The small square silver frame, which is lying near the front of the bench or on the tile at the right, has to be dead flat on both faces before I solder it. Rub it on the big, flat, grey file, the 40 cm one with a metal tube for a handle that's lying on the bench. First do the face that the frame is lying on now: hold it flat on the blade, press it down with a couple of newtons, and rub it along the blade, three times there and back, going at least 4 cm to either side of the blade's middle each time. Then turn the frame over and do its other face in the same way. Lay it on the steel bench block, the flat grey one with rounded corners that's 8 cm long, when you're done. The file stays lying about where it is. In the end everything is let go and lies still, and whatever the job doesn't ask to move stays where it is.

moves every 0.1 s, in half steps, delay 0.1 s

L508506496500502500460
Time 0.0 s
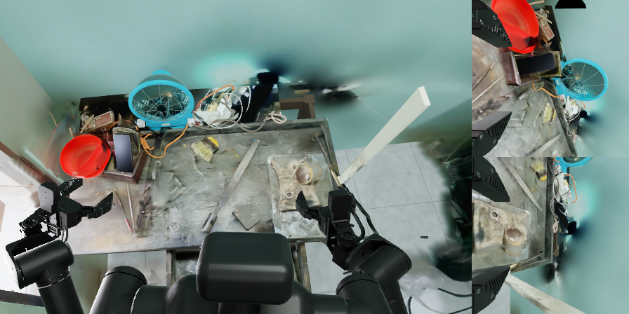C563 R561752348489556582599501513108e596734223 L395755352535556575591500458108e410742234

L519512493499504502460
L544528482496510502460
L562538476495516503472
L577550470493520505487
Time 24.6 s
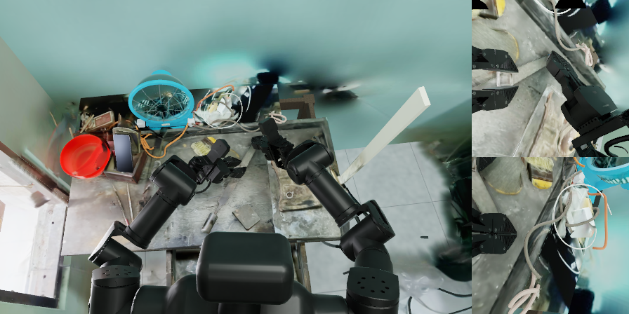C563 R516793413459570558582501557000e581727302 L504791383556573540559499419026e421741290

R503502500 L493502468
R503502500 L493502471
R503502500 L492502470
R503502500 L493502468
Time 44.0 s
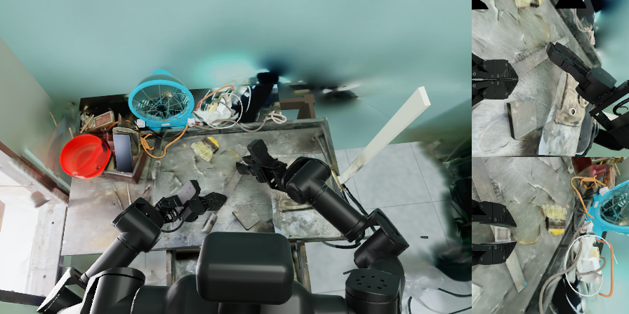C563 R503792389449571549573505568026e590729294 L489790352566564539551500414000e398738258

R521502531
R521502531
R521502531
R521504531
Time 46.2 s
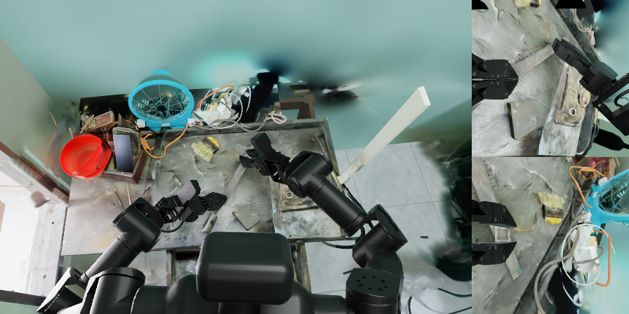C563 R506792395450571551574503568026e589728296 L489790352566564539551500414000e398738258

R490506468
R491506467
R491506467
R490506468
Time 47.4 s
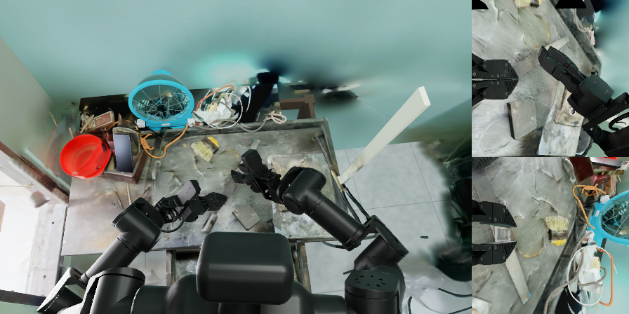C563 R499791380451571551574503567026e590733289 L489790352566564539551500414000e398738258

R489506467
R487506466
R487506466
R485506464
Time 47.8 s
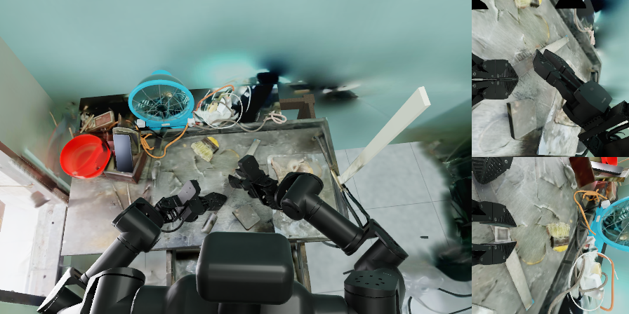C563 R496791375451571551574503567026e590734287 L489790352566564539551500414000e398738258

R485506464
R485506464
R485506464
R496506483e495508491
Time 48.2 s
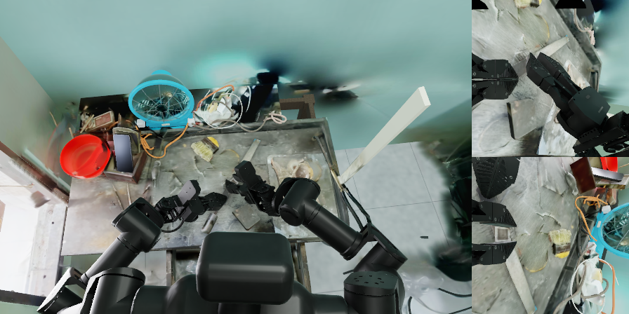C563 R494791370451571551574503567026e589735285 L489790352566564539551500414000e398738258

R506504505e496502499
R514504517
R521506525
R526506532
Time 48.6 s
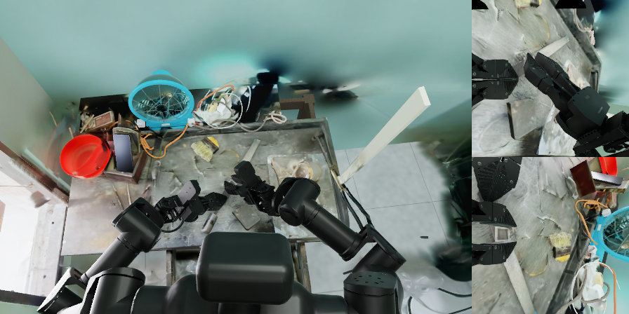C563 R493791370449571549573505569026e589736285 L489790352566564539551500414000e398738258

R527506533
R529506534
R530506533
R531506534
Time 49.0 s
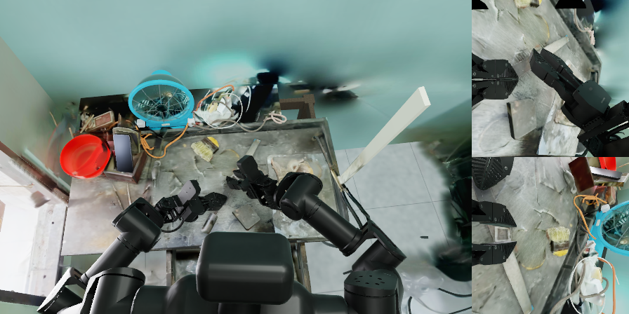C563 R495791375449571549572505569026e589734287 L489790352566564539551500414000e398738258

R531506534
R531506534
R530506533 L497504500
R530506533
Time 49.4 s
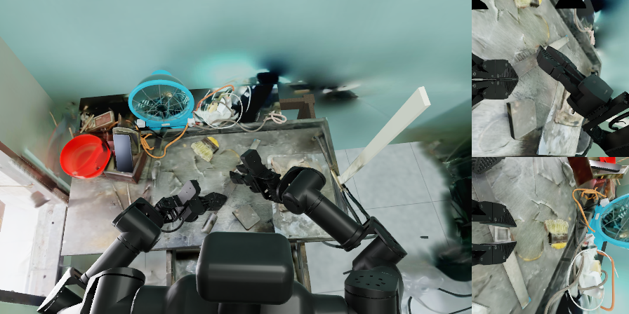C563 R498791380449571549573505569026e589733290 L489790352566564539551500414000e398738258

R528506532
R528506532
R528506532
R527506530
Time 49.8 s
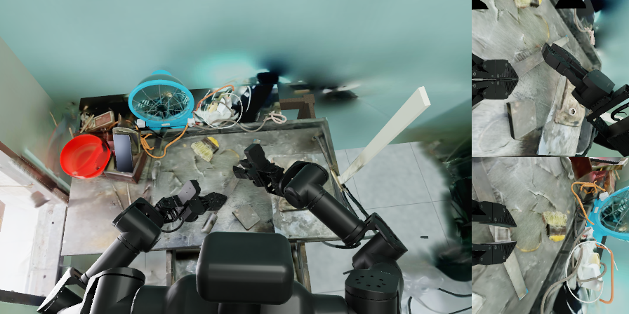C563 R501792385449571549573505569026e589731292 L489790352566564539551500414000e398738258

R527506530
R524506530
R524506530
R524506528
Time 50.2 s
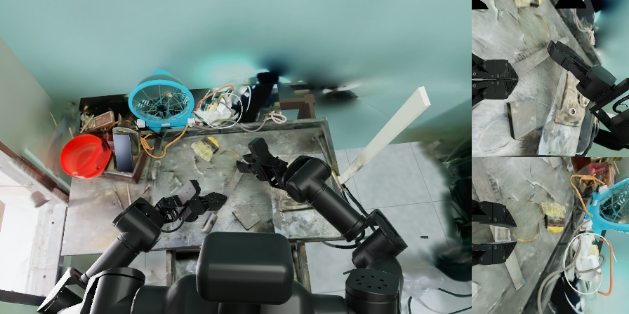C563 R504792391449571549573505568026e589730294 L489790352566564539551500414000e398738258

R524506528
R524506528
R524506528
R514506509
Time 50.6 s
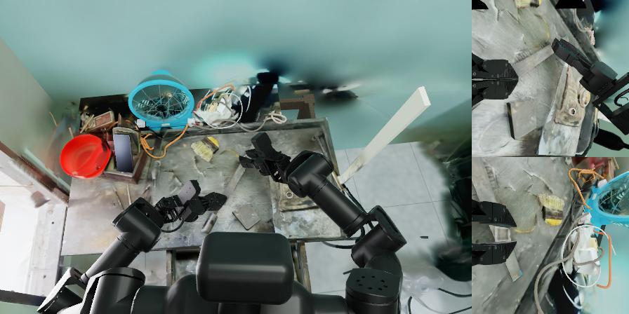C563 R506792396449571549573505568026e588728296 L489790352566564539551500414000e398738258

R502506488
R494506476
R492504470
R490504468
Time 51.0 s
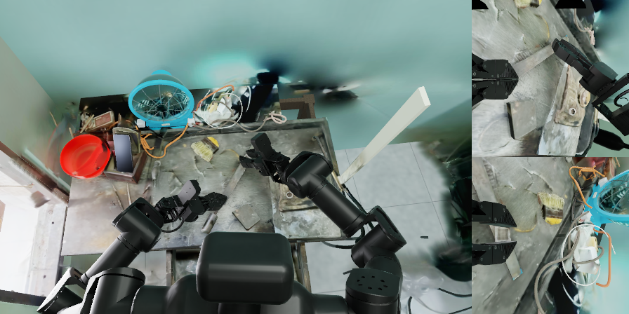C563 R506792395450571550574503568026e588729296 L489790352566564539551500414000e398738258

R490506468
R490504468
R490504468
R492504470
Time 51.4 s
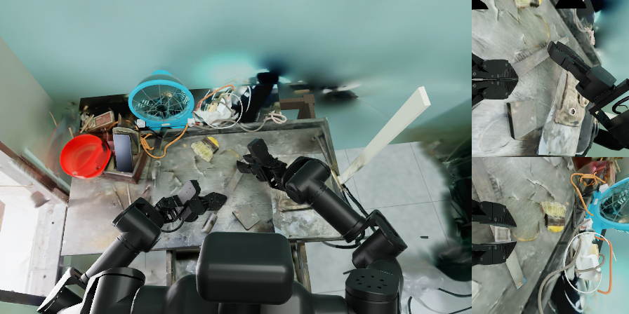C563 R503792389450571550574503568026e589730293 L489790352566564539551500414000e398738258

R490504471
R490504471
R490504468
R489504467
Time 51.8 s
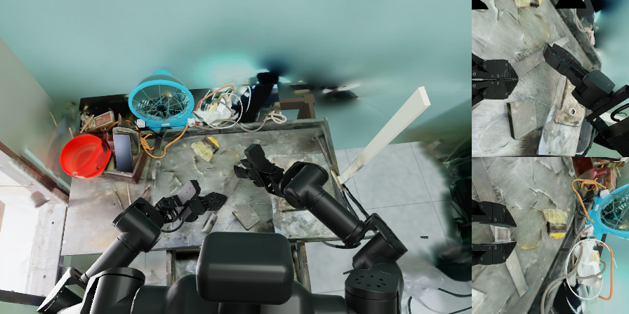C563 R501792385450571550574503568026e589732291 L489790352566564539551500414000e398738258

R490504468e495514481
R490504468e495514481
R487504468
R487504468
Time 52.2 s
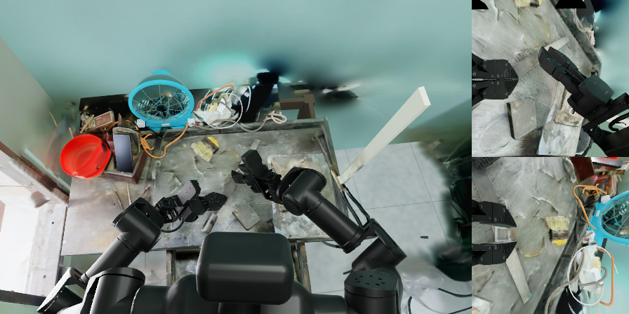C563 R499791380451571551574503567026e589734288 L489790352567564539551500414000e398738258

R486504467 L497504500
R486504467 L497504500
R486504467 L497504500
R486504467 L497504500
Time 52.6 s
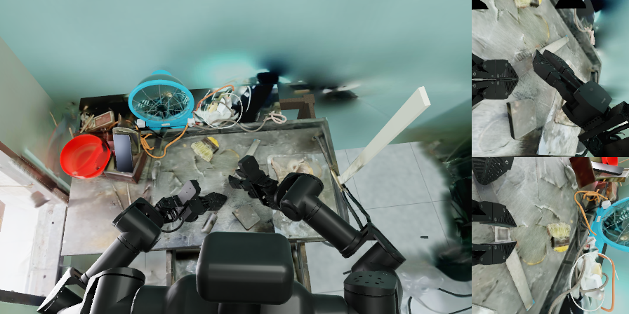C563 R496791375451571551574503567026e588736285 L489790352567564539551500414000e398738258

R486504467 L497504500
R486504467 L497504500
R486502467 L497504500
R491502477 L497504500
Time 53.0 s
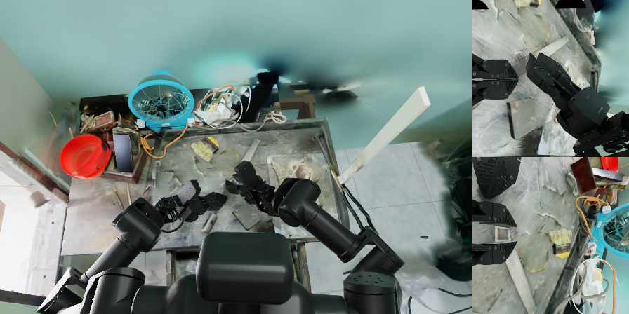C563 R494791370451571551574503567026e588737283 L489790352567564539551500414000e398738258

R496502486 L497504500
R498504493 L497504500
R499502494 L497504500
R499502494 L497504500
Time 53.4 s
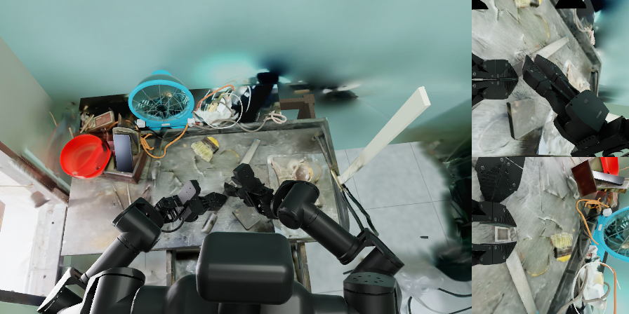C563 R493791368451571550574504568026e588738282 L489790352567564539551500414000e397737258

R499504494 L497504500
R500502497 L497504500
R500502497 L497504500
R500502497 L497504500
R500502497 L497504500
R500502497 L497504500
R500502497 L497504500
R500502497 L497504500
R501490496 L494486498
R501476496 L493470496
R511462481502502501490 L475440495
R520448470504504501490 L464412499
R531460453506504499490 L442414501506500499540
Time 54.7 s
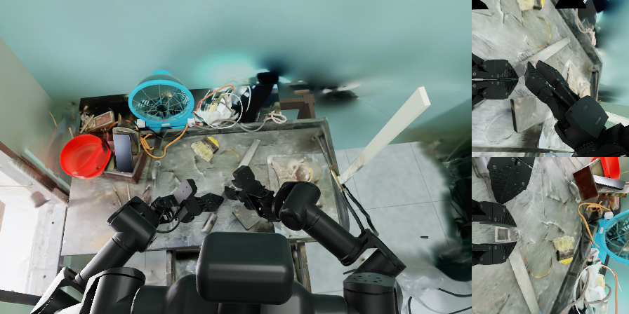C563 R494788362451573548574504568026e589738280 L485785349566566537551498414000e394735257

R535474446507504501490 L430424499506500499540
R537488437506504499490 L423434498506500499540
R535488436506506499490 L424436497506500499524
R534496440506504502490 L440448500506500499512e480474468
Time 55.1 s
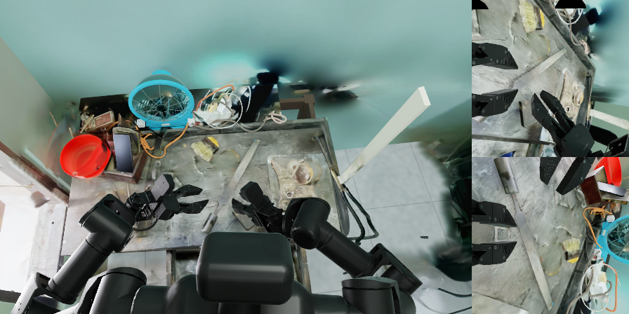C563 R501786349454572551575501566026e597737270 L470772348566565538551498414041e386726252

R532506443 L460460501506500499505e492486475
R523518467 L485472503
R506520490e505500478 L499480504
R502510507e495504491 L505486504
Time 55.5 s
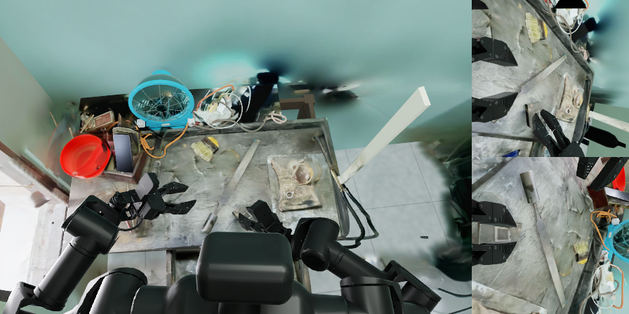C563 R506789339454571553575501566026e605735260 L463768347565565539552499414049e383723247

R501502508 L505486504
R504500508 L505486504
R505500507 L505486504
R503500505 L506490502
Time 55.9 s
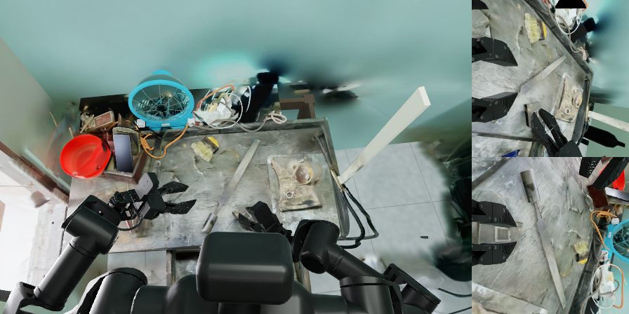C563 R506790339453570553576501565026e604735259 L463767347566565539551500414049e383723247

R503500505 L503494503
R505500507 L502496501
R505500507
R503500505
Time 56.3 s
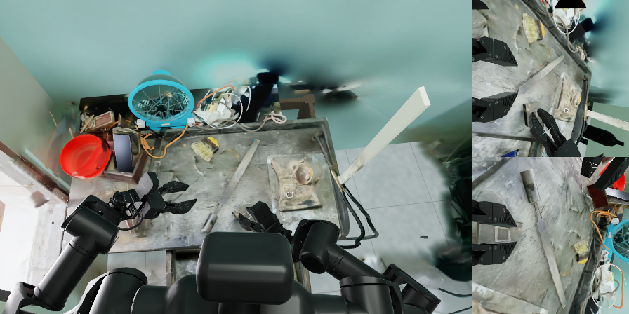C563 R506790339453570553576501565026e604735259 L463766347566564539551500414049e383723247

R503500505
R505500507
R505500507
R503500505
R503500505
R505500507
R505500507501502498525
R503500505501502498525
R503498505501502498521
R505496509503502500509
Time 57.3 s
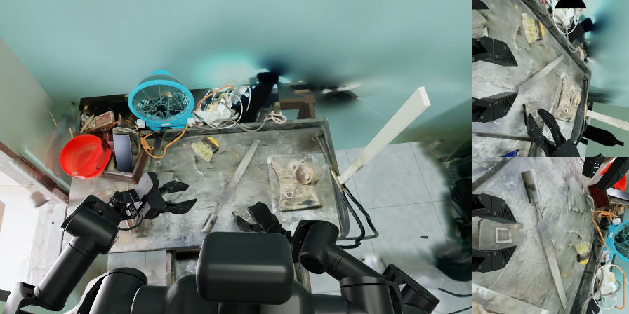C563 R506791339454571553576501565045e604735259 L463766347566564539551500414049e383723247

R502494510
R502494507
R501494506
R499494504
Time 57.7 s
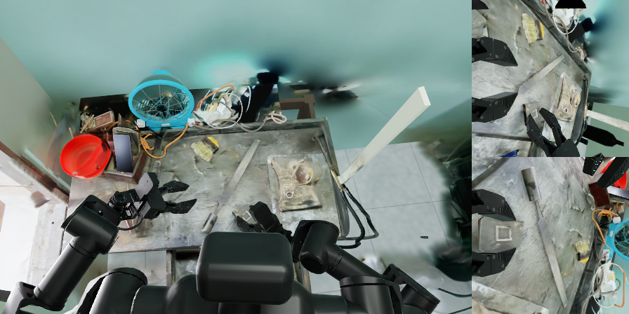C563 R506791339454571554576500565050e604735259 L463766347566564539551500414049e383723247

R499496504
R499496502
R499484502
R499472502
R504454495
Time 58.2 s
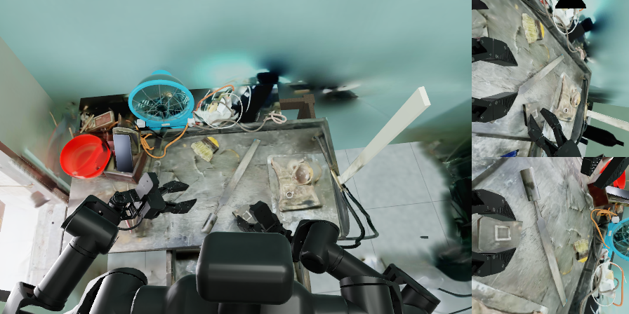C563 R506789340454571554576500565050e604735259 L463766347566564539551500414049e383723247

R508438491
R518436481
R526442472
R531450466
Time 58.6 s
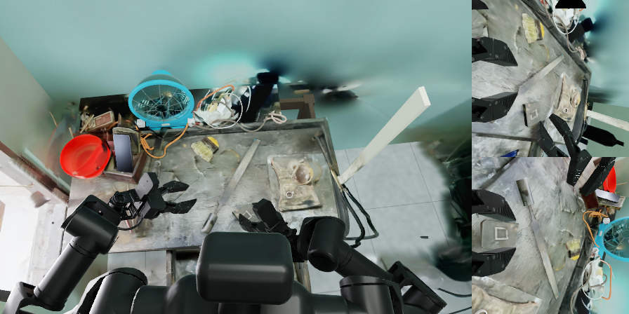C563 R509777337454570554576500565050e607733258 L463766347566564539551500414049e383723247

R531452463
R524464471
R518476479
R510488488
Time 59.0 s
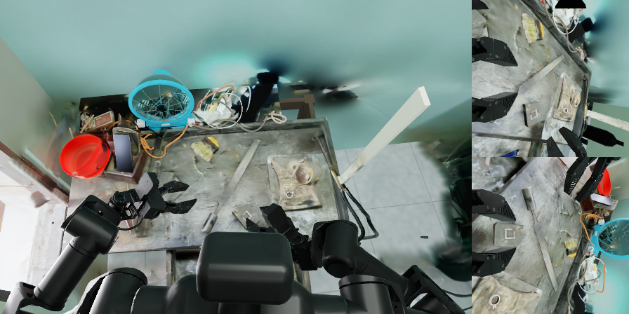C563 R514769331454570554576500565050e612729255 L463766347566564539551500414049e383723247

R504498495
hold
hold
hold
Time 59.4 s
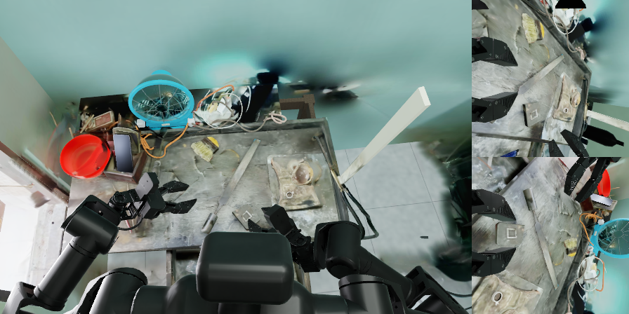C563 R515768330454570554576500565050e614728254 L463766347566564539551500414049e383723247

hold
hold
hold
hold
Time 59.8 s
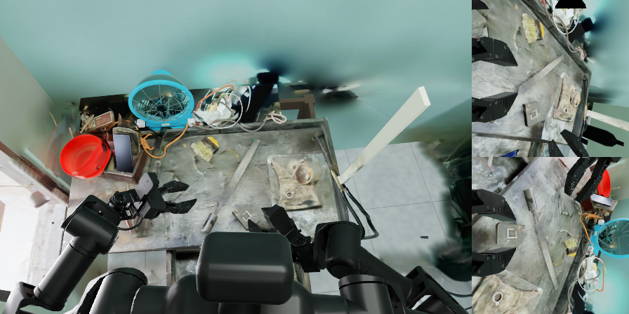C563 R515768330454570554576500565050e614728254 L463766347566564539551500414049e383723247

hold
hold
hold
hold
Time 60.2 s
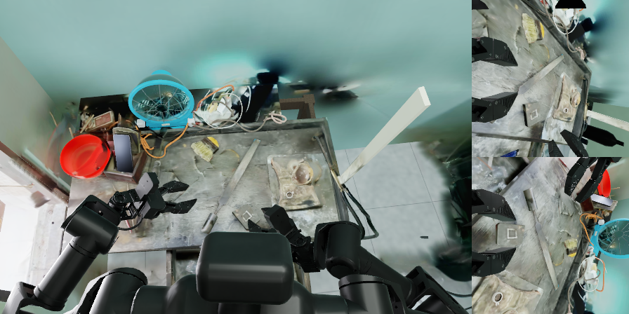C563 R515768330454570554576500565050e614728254 L463766347566564539551500414049e383723247

hold
hold
hold
hold
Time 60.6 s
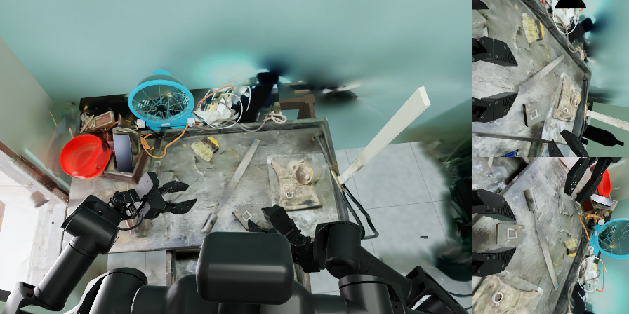C563 R515768330454570554576500565050e614728254 L463766347566564539551500414049e383723247

done
